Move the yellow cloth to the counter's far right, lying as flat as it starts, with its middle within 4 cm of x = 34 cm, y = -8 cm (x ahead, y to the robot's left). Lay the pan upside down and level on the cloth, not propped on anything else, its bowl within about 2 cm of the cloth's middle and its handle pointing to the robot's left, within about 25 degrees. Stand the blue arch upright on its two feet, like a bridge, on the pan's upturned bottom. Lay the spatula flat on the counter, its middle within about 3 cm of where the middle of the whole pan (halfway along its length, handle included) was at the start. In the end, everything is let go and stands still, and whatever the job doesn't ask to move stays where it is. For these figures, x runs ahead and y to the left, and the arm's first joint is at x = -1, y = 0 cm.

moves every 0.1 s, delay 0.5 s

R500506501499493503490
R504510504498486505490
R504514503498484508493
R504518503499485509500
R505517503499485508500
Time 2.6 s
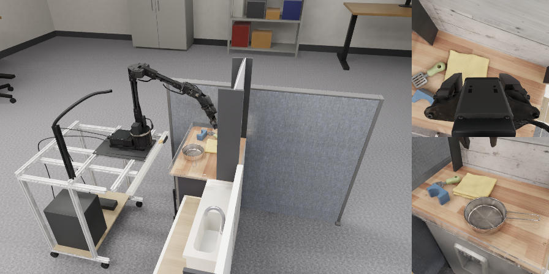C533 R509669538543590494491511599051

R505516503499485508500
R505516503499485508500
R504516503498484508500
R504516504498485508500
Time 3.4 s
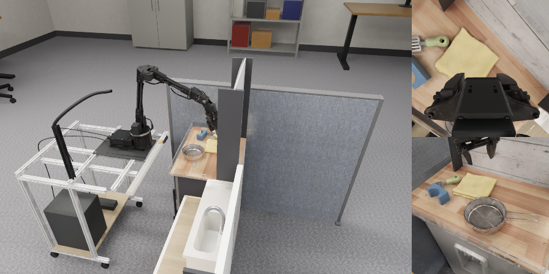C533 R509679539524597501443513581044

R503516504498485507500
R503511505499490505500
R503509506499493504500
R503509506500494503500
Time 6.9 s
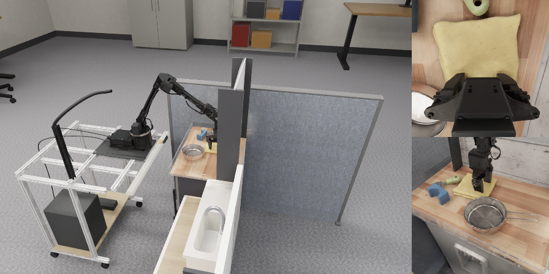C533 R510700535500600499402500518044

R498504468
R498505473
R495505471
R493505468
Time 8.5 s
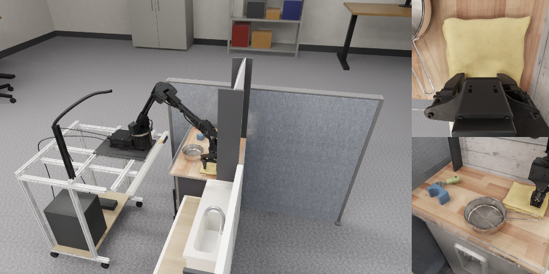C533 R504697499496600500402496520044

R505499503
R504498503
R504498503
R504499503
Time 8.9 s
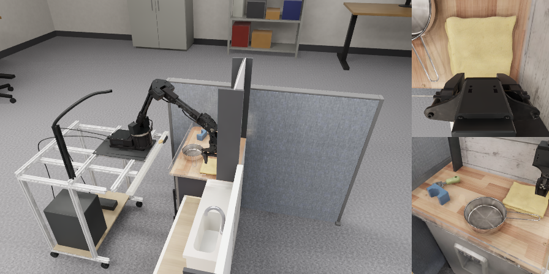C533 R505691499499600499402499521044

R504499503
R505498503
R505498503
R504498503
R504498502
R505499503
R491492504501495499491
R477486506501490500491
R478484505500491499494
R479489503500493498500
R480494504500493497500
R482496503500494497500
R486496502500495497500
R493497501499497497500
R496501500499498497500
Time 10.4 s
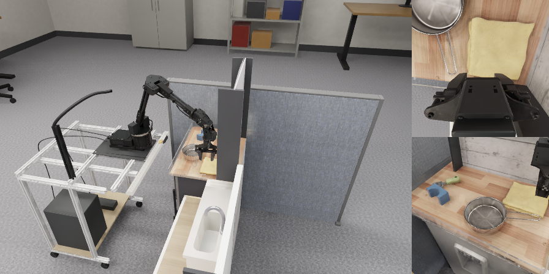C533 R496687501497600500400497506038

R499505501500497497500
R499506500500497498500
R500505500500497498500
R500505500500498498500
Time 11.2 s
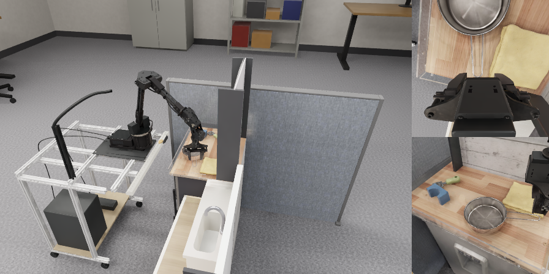C533 R486688502499600499400499493038

R504500500
R504500500
R504500499
R505500500
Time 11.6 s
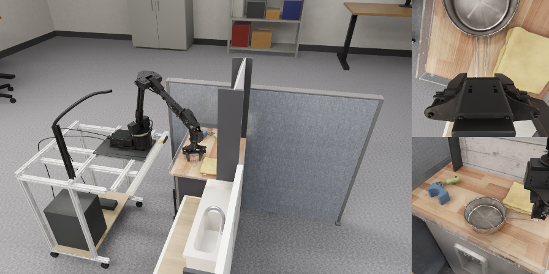C533 R485690502499600499401499490038

R504500500
R504500500
R504500500
R504500500
R504500500
R504500499
R504499499
R504500500
R503500500
R502510500500500500500
R501521501501501501500
R500523501
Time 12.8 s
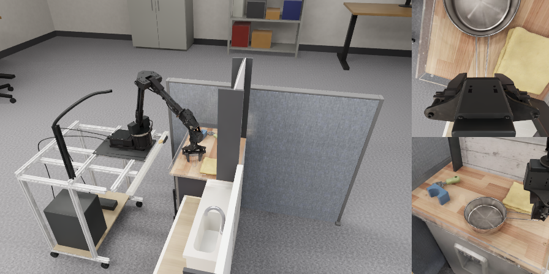C533 R485690502500600499401499490038

R500524502
R501514501500500500463
R501506501500500500463
R502502501500501500477
R502502501501501500482
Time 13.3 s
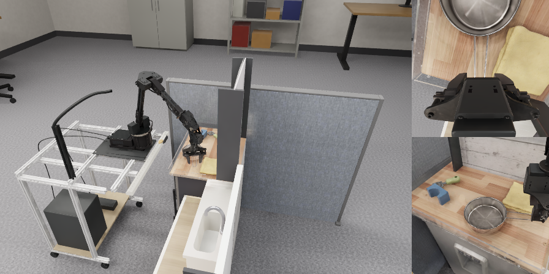C533 R485695502500600499401500489037

R502502500501501500483
R502502501501500500483
R505479501500500499490
R506455500500501498490
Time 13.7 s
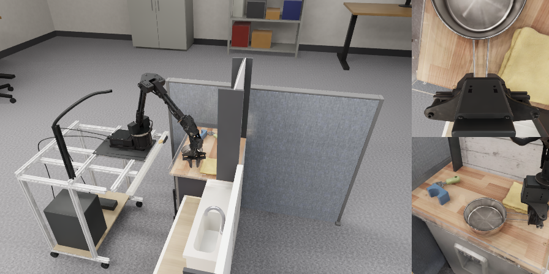C533 R485698502500600499401499489018

R506465500
R507482498498500496490
R504497502
R503499502
R503499502
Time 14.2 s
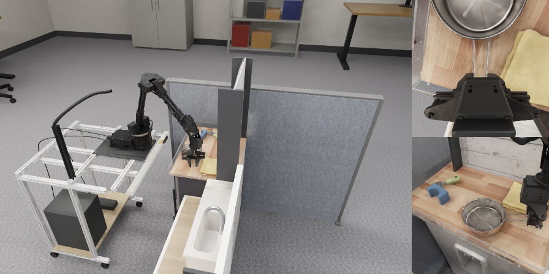C533 R483693503495600501401495489018

R503499502
R503500502
R503500502
R503499502
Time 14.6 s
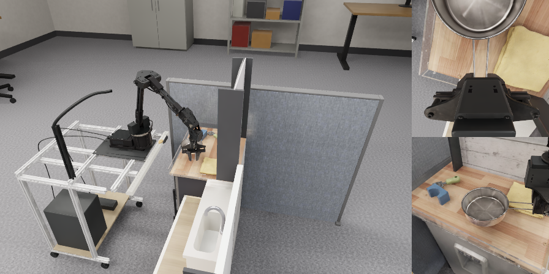C533 R485688502499600498401499489018

R503499502
R503499502
R503499502
R502500502
R503499501
R502499502
R503492501493501500508
R505485502485501500500
R507480502480500499500
R510478505480500498500
R509480505480499498500
R509480505480499498500
R509480507481499499500
R509479507480500499500
R508480506480500500500
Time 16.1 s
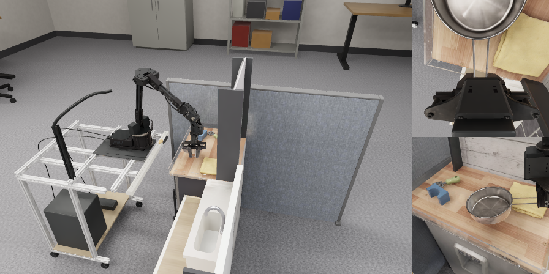C533 R486682500497597474400495495018

R509481506481500500500
R509481506481500500500
R510481507481500500500
R511482507481500500500
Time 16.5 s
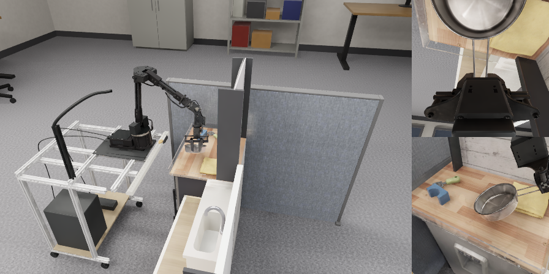C533 R488674500497585447400495498018

R511483507480500500500
R513484507480500500500
R514485507481500500500
R515486507481501500500
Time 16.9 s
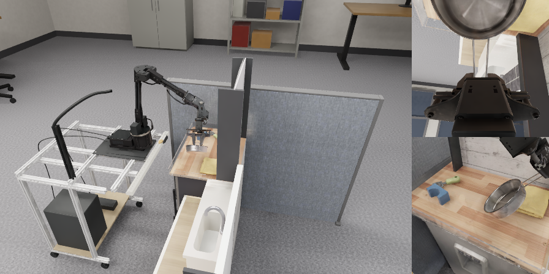C533 R490667501494567426400493501018

R516488508480501500500
R517491508480501500500
R518493508481500500500
R520498508480500500500
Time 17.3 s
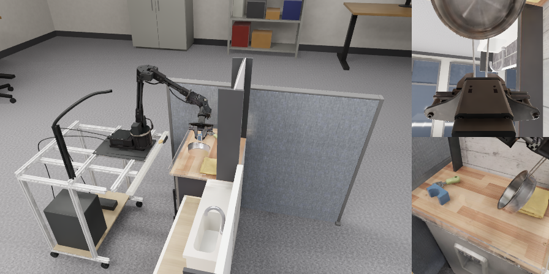C533 R493659501492543410400493505018

R519502507480501500500
R517509507481501501500
R515512507480501500500
R512517506480501500500
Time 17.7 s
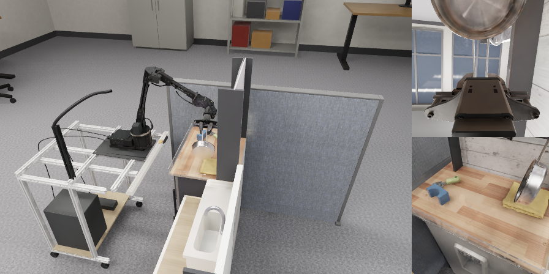C533 R498654503490516402401494509018

R509520505481501500500
R505522504484501501500
R503522502487501501500
R502520511498501500500
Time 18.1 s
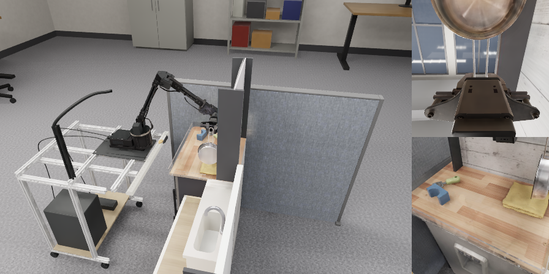C533 R504655504487487402401497513018

R503518521508500498500
R503521525514499498500
R505524529516498498500
R506526528518497498500
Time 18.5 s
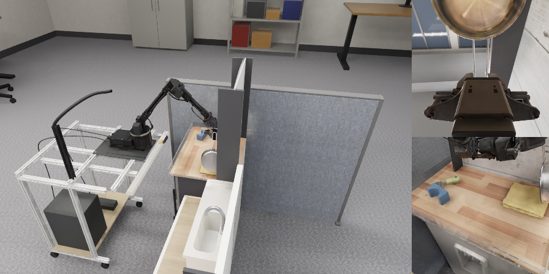C533 R507662506487464407401498514018

R505528527519498498500
R505529525519498498500
R506529525519498497500
R504530522519499497500
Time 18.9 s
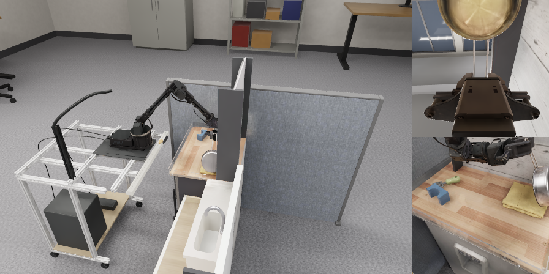C533 R507668513484476404401500517019

R504531521518499497500
R504530516518498497500
R504529511518498497500
R502528507518500497500
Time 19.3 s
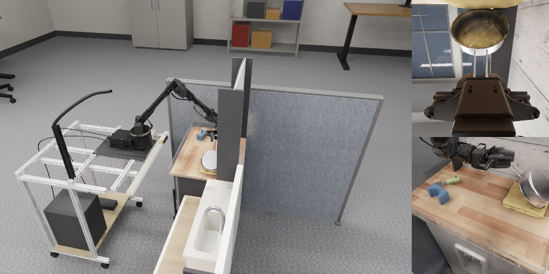C533 R508678521483503401401499517019

R501527504518500496500
R500517502511500497518
R500506501504500499518
R500502500501501499513
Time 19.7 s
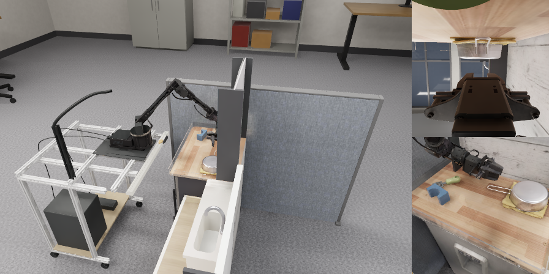C533 R509689526485529405401498515018

R500502500
R500502501
R500502501
R500502501
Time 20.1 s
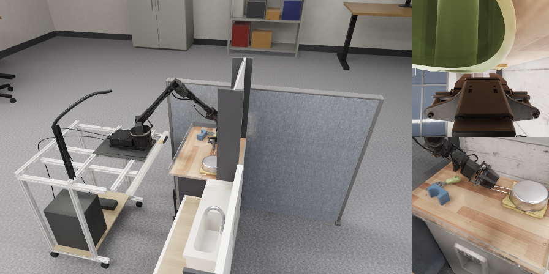C533 R511696528488543411401500513032

R501490502505500499500
R502478502509500498500
R504470502510499497500
R505467502510500496500
R503481501507500497500
R502493501503500497500
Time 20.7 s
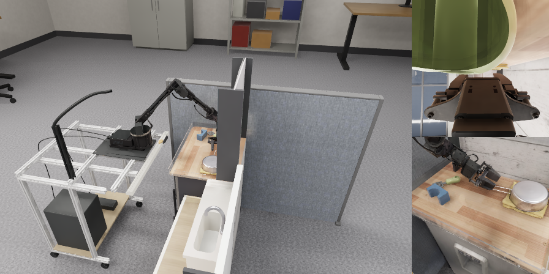C533 R510696528487544411401499514034

hold
R502500502
hold
hold
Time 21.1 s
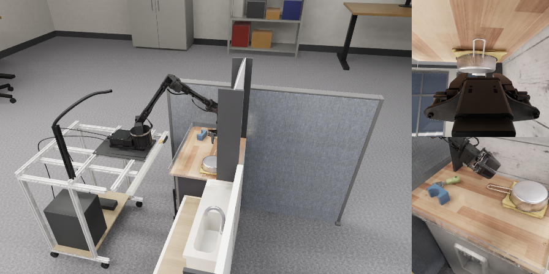C533 R511685529489554417401499513034

R502500501
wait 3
R502500511506495501500
R502500521512489503500
R502499525514487504500
R501498525514487503500
R500499526514487503500
R500498525514487504500
R500499525515488504500
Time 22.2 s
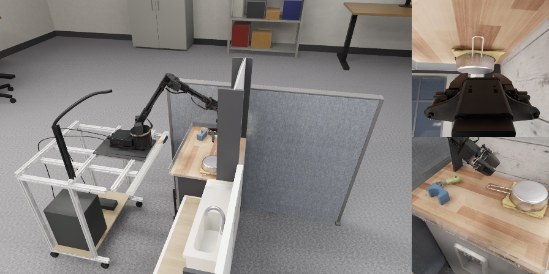C533 R511685531492562422400497508034

R500500524515488504500
R500500524515487503500
R500500524515488503500
R500500524515488504500
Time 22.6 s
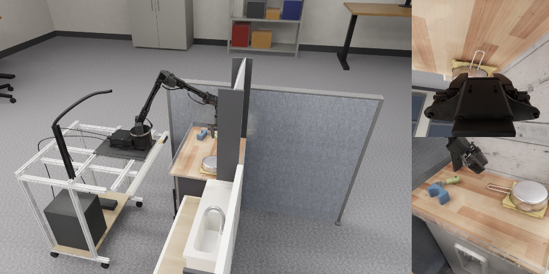C533 R512685539500577436401491489034

R500502524515488504500
R500503522514489503500
R500503522515488503500
R500504521514489503500
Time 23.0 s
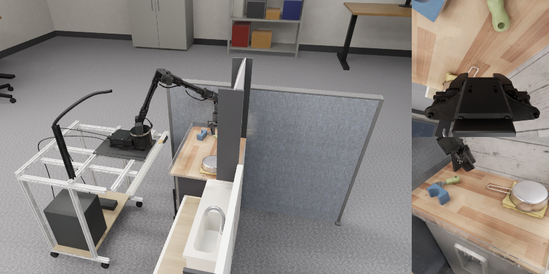C533 R512686548504589456405490471034

R501504517512491503500
R500504513509493503500
R500506509506495502500
R501508505505496501500
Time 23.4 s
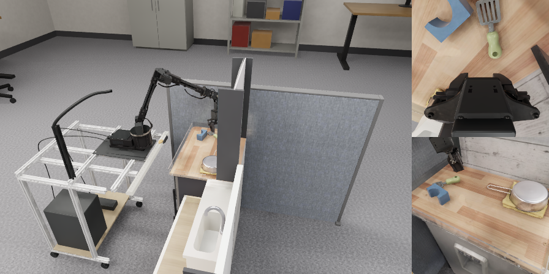C533 R511688557503597477412492453034

R501508503505497501500
R500511502504498502500
R499511503503498502500
R499511503504497502500
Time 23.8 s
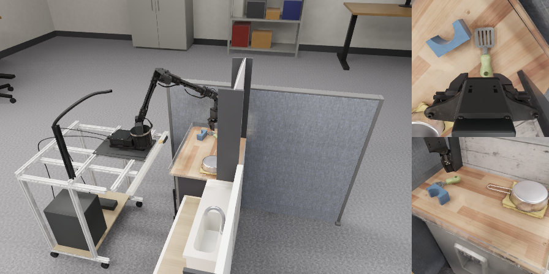C533 R510688563501600491419496442034

R499508502502498502500
R500504499
R499503500
R499504499
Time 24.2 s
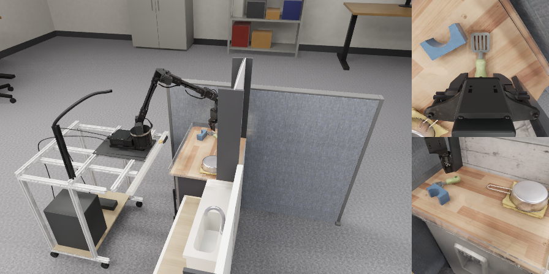C533 R511690565502600498421500439034

R499503500
R499503500
R498504499
R498504499
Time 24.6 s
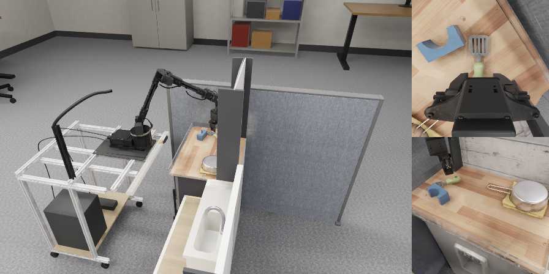C533 R511692565501600500422501437034

R498503499
R499503500
R499503500
R499503500
R499504500
R496513499499502502500
R494521499498503502500
R496523499498502502500
R495522501498501503500
R497520501
R498520500
R498514500499500501466
R497508500499500501466
R498504500499500501479
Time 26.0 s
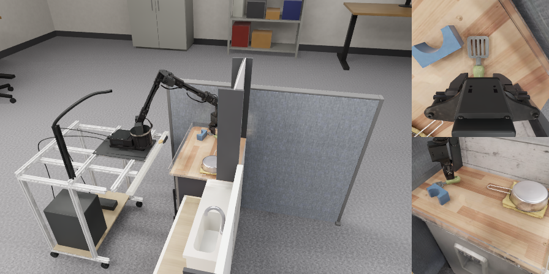C533 R511697565501600500420501440034

R498503501499499501481
R498504500499500501481
R498504501499499501481
R499491501
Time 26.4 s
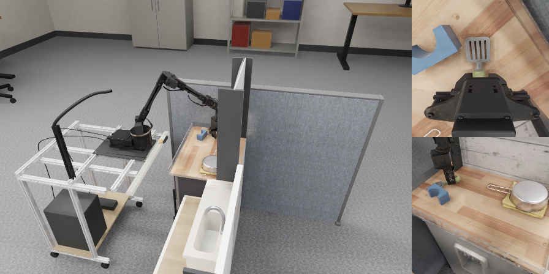C533 R511701565501600500420501441020

R500478501500500500490
R501470501
R502467502501500499490
R502480502
R500492501
R498499501
R498499501
